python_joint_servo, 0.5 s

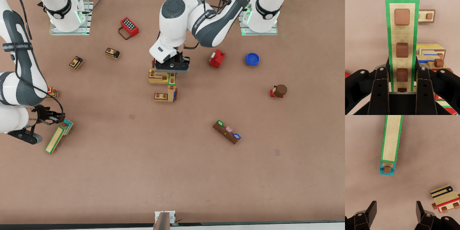R joints 13 29 -11 -96 11 103 21, 560 -456 131, -37 8 -93, -38 -92 7, 66. L joints -38 20 -14 -109 7 128 -54, 387 37 171, 1 0 -100, -5 -100 0, 32. Camera 885 16 1050, -32 2 -95, 1 100 2
right.servo_j([0.230, 0.512, -0.187, -1.683, 0.193, 1.804, 0.369])
right.gripper.move(0.066)
left.servo_j([-0.669, 0.341, -0.243, -1.903, 0.118, 2.237, -0.934])
left.gripper.move(0.032)

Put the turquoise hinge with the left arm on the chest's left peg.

right.servo_j([0.045, 0.931, -0.154, -1.086, 0.371, 1.481, 0.399])
right.gripper.move(0.065)
left.servo_j([-0.664, 0.346, -0.245, -1.900, 0.107, 2.232, -0.924])
left.gripper.move(0.000)
